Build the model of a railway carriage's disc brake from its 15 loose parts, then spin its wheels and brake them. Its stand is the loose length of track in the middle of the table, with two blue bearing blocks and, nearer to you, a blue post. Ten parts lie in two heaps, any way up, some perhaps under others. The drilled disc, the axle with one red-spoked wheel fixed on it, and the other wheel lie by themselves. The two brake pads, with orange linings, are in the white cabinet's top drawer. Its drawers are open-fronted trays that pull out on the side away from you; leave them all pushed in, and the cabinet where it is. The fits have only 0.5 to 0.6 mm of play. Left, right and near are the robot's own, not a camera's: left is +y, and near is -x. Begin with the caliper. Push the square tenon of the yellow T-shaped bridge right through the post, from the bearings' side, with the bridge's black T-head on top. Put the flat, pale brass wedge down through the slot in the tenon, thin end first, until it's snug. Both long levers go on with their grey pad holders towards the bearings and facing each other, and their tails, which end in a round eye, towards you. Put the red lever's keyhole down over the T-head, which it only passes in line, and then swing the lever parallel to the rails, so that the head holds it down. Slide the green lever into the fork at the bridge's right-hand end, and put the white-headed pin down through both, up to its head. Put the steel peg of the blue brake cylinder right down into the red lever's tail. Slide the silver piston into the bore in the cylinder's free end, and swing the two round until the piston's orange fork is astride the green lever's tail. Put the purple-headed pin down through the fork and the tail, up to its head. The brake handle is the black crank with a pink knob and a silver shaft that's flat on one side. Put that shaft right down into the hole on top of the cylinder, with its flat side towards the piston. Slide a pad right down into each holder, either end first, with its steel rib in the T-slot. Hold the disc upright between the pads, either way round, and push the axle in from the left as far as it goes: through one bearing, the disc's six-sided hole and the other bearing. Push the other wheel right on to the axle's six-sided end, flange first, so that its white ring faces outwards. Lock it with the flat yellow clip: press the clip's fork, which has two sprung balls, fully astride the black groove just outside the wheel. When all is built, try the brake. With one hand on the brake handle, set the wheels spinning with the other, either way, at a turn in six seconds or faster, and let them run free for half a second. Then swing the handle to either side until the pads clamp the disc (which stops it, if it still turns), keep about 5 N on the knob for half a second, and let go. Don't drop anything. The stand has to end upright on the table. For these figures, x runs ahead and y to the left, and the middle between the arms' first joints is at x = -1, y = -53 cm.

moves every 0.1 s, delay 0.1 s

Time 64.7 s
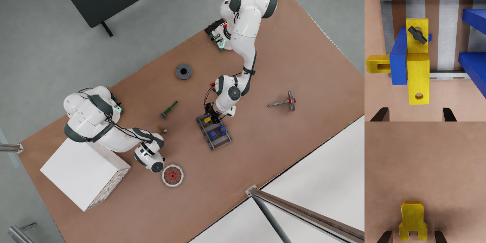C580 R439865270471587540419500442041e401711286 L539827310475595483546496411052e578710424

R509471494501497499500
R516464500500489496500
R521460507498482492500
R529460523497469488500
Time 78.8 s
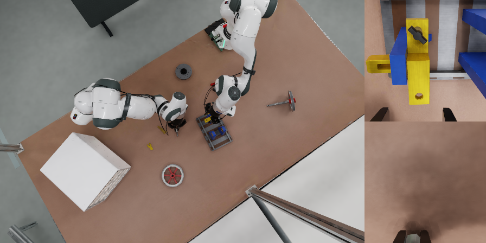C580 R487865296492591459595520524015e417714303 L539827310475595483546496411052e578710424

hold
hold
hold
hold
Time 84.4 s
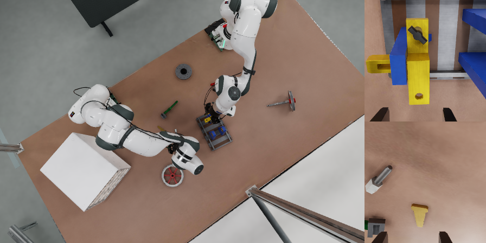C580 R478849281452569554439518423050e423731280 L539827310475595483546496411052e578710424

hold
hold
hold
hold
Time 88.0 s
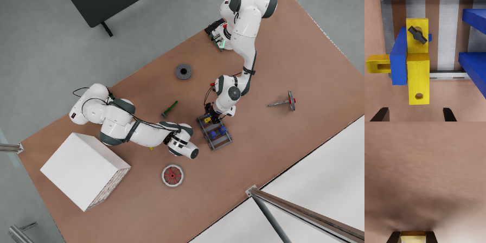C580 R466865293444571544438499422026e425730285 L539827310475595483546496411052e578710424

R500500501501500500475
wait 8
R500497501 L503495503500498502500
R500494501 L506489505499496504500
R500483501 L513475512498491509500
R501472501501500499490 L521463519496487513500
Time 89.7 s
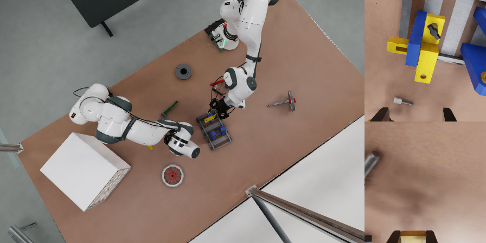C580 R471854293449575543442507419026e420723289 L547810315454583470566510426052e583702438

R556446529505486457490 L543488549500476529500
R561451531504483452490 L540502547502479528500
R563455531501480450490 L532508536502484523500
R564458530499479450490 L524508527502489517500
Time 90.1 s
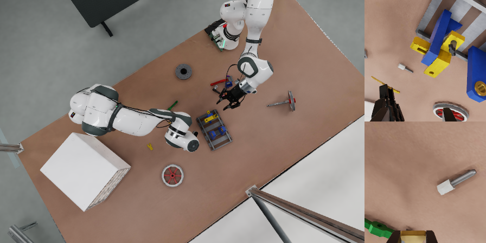C580 R492839302481589541468534412026e410711297 L558808327439566457576532443052e585698451

R565459529495479450490 L513504516502494510500
R566458527493479451490 L506500509501497505500
R566457526489479451490 L502497505
R567456525486479452490 L501496503
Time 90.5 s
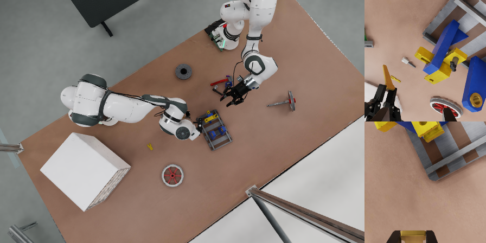C580 R516827314525590536515533407026e402705306 L561810330436562454575539447052e587698453

R565458523484481454490 L502497504
R563459522482483457490 L502497504
R552467516484487464490 L502497504
R545475512487490471490 L502498504
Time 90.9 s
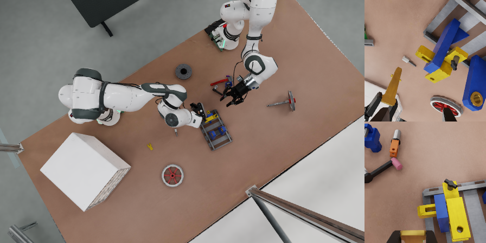C580 R533815322557577529542503409026e402704308 L561809331436562454575539447052e586698453

R534491505492494482490 L502499503
R529502500497497489490
R524511497501500494490
R519515497503502496490
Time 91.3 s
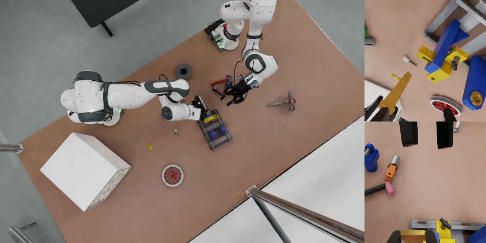C580 R537816323563573526547491412026e405706304 L562809332436561454576539448052e586697454

R517513498504502497490
R515509499504502497490
R514502500504502498490
R514498500504503498490
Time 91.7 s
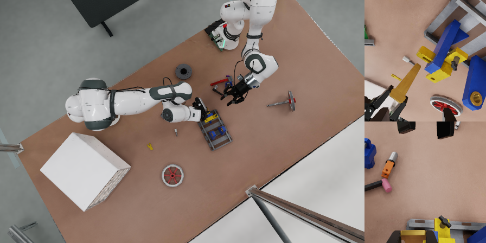C580 R538820323563572527547491412026e408709300 L562809332436561454576539448052e586697454

R513495500504503498490
R512494500503503498490
R511495500503503498490
R510495500503503498490
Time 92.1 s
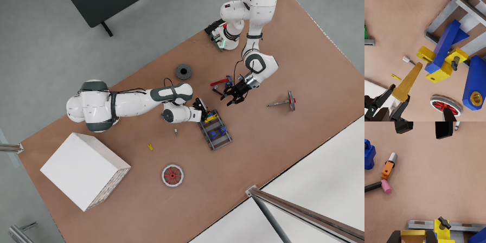C580 R538820322564572527546492412026e409710298 L562809332436561454576539448052e586697454

R509496500503502498490
R507498500
R505500499
R502501499
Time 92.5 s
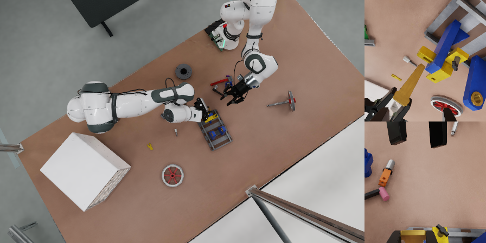C580 R541819323566570528545493411026e410711297 L561809332436561454575539448052e586697454

hold
hold
R498499501
R498499501
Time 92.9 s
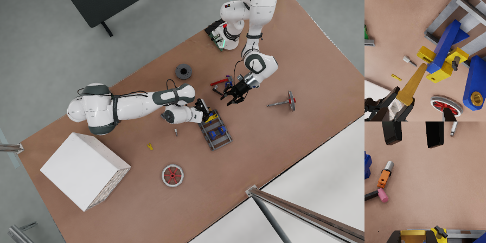C580 R541819323566570528545494411026e411712296 L562809332436561454575539448052e586697454

R498499500
R498500499
R498500499
R498500499
R498500499
R498500499
R498500499
R498500499
R498500499
R498500499
R498500499
R498501499499500501490
R498502499498500502490
R498504499498500502490
R499505502498500503490
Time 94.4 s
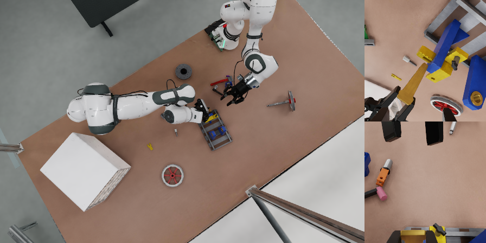C580 R541820322565571527545493411026e411712297 L562809332436561454575539448052e586697454

R499504504
R500503503
R500501503
R500501503
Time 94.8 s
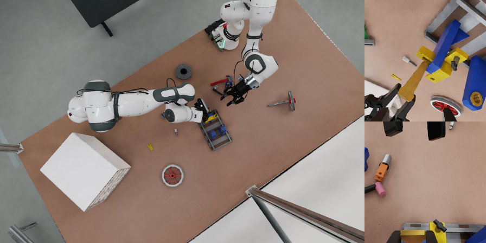C580 R541821322565572526544492411026e411711299 L562809331436561454575540448052e586698454

R500500503
R500500503
R500500503
R500500503
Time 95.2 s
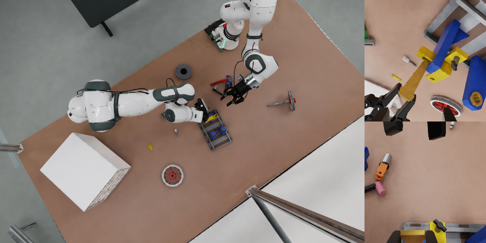C580 R541821322564572526545492411026e411711300 L562809331436561454575540448052e586698454

R500500502
hold
hold
hold
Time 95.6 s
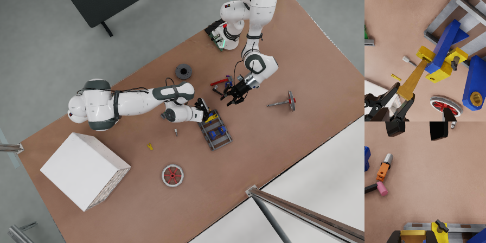C580 R541821322564573526545493411026e411711300 L562809331436561454575540448052e586698454

hold
R500502500
R501504500
R501507500
R501510499501500499490
R502513499e510517472
R503515498
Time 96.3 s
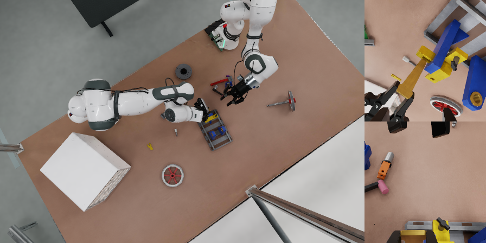C580 R540822323564573526545493411026e411711299 L562809331436561454575540448052e586698454

R505519498
R505522497502501498490e517529460
R504525497e518531459
R504529497
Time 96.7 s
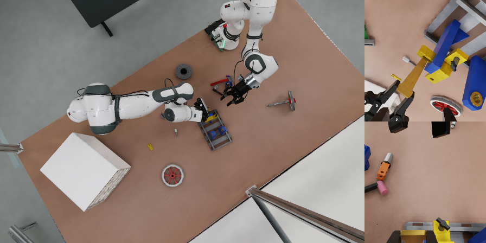C580 R540822323565572525544492411026e412713295 L562809331436561454575540448052e586698454

R503532496
R502536495
R501539494
R498542493
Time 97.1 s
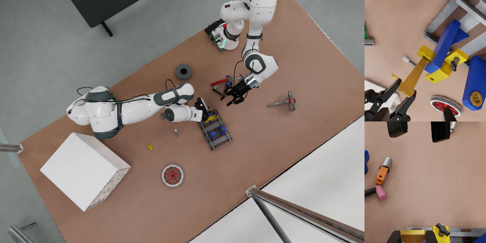C580 R542822324567570526544491411026e414716291 L562809331436561454575540448052e586698454

R500500500500500500490
R500500500
hold
hold
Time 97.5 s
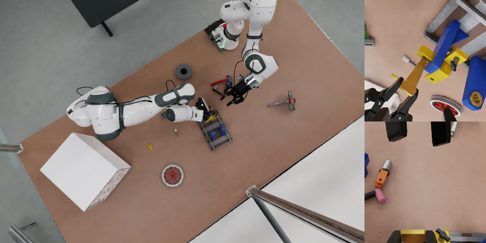C580 R543823324567570526545491411026e415717290 L562809331436561454576539448052e586698454

hold
Re500502495
Re500503494
hold
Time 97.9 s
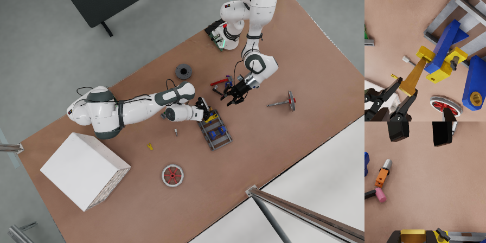C580 R543822324567570526544491411026e415716291 L562809331436561454576539448052e586698454

R498501499
R498500499
R498500499
R498500499
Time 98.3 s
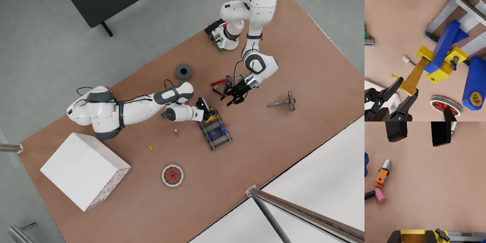C580 R543823324567570526544492411026e414716291 L562809331436561454576539448052e586698454

R498500499
R498500499e501503495
Re501503495
Re501503495
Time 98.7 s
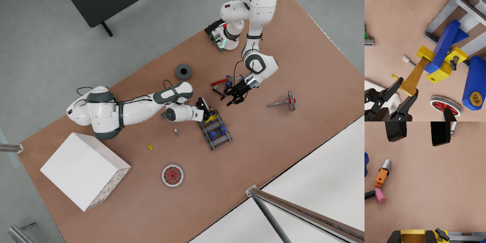C580 R543823324567570526544492411026e414716291 L562809331436561454576539448052e586698454

Re502503496
Re502504496
Re503504497
R499500499501500498490e500508483
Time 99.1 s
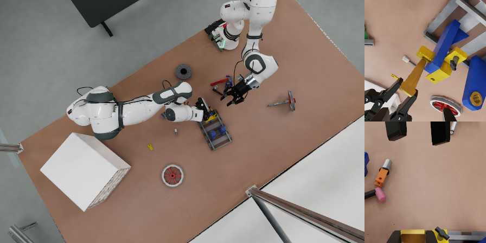C580 R543822324567570526544491411026e413716289 L562809331436561454576539448052e586698454

R498499498502500496490e499514472
R497498497503500493490
R499497497506501491490
R503497497508501490490
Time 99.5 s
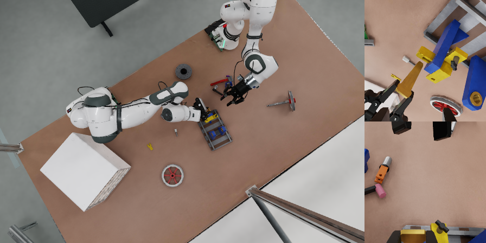C580 R538822322569567525544488411026e411720282 L562809331436561454576539448052e586698454

R507497498509501490490
R510498499508501492490
R512499500506501494490
R513498501504500495490
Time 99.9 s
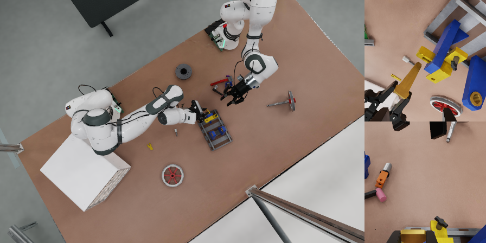C580 R537823321573563528542491410026e410725272 L562809331436561454576539448052e586698454

R512497502502500496490
R512495502501499496490
R511495501501499497490
R511496500501499497490
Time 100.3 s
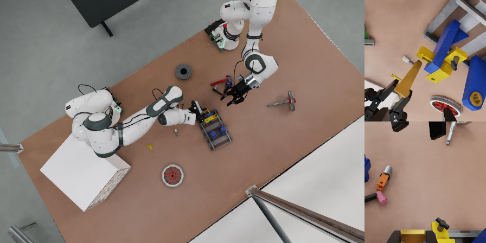C580 R538823322573562529542492410026e410728269 L562809331436561454576539448052e586698454

R511497499
R511498499
R510499499
R507500500
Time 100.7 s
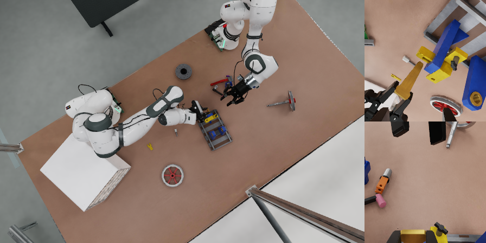C580 R540822322574560529543491410026e411730268 L562809331436561454576539448052e586698454

R504501500
hold
hold
R498499501
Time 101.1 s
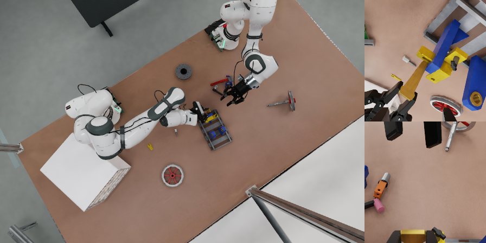C580 R541822322575559530543492410026e411732267 L562809331436562454576539448052e586698454

R498499501
R498500500
R498500500
R498501500
R498500500500500500490
R498500500500500498490
R498500501501500496490
R498500502503500494490
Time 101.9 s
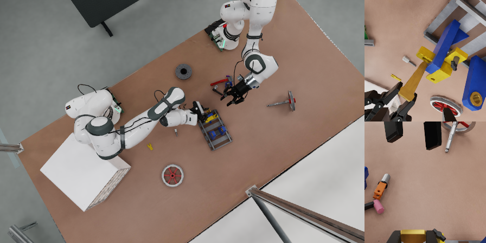C580 R541821322576558530543490410026e411734265 L562809331436562454576539448052e586698454

R498501501505501494490
R499501501506501494490e496530476
R499501501506501496490e496523481
R499501501505501498490
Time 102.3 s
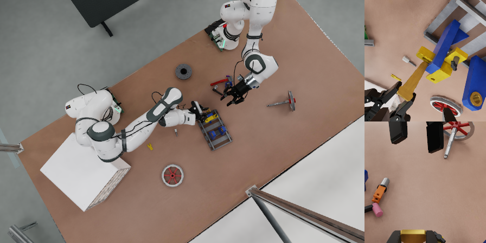C580 R541822322578554531543489410026e411738262 L562809331436562454576539448052e586698454

R499501501504501499490
R499500501503501499490
hold
R498501501
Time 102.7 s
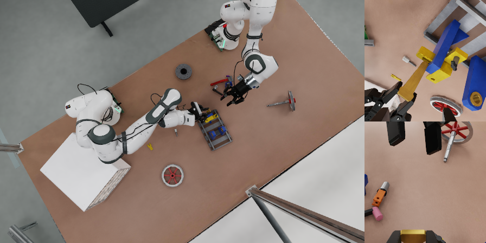C580 R541822322579553531542491410026e411740260 L562809331436562454576539448052e586698454

R498501501
hold
hold
hold
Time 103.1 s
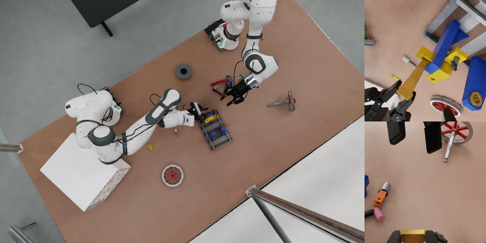C580 R540822322579552532542492409026e411741259 L562809331436562454576539448052e586698454

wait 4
R501502500
R501503500500499500490
R502504500
R502506500501499499490
R502506499
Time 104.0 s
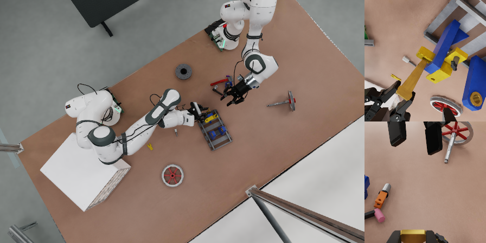C580 R540822323579552532542492410026e411742259 L562809331436562454576539448052e586698454

R502506499
R501506498
R501505498
R501504498
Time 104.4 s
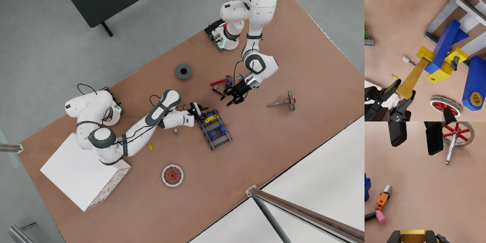C580 R540822323580551533542493410026e410744258 L562809331436562454576539448052e586697454

R501504498
R501504498
R501504498
R501503499
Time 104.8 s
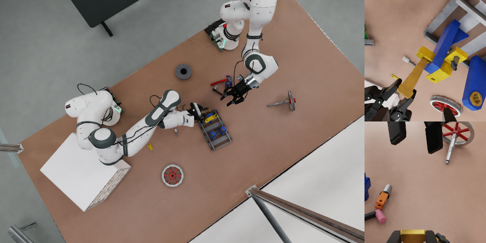C580 R540823323580551533542493410026e410744258 L562809331436562454576539448052e586697454

R501502499
R501502499
R501504499
R501506499
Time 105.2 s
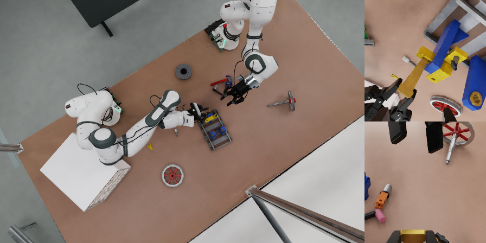C580 R540823323580551533543492410026e411744258 L562809331436562454576539448052e586697454

R501509499499500502490
R501513498498501502490e507496507
R501515499498501503490
R501515499499501503490
